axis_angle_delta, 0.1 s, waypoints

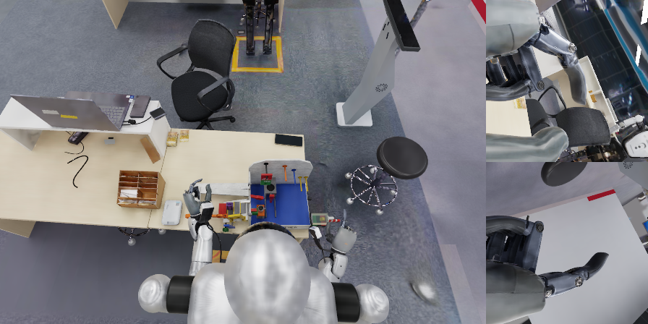R 326 -336 172, 86 -2 -51, 45 -45 77, 97, tips 54 88 122, 46 202 105, 15 109 55, -1 115 59, -24 114 57. L 401 227 339, 88 -47 10, -35 -76 -55, 28, tips 41 -120 92, 44 -145 128, 17 -105 64, 1 -110 63, -23 -110 63. Camera -19 39 1316, 47 3 -88, 4 -100 -1

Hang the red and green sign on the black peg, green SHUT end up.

left position: 5.0 -6.5 0.9; rotation: 0.02 0.53 -0.85 20.5; gripper: 2.6
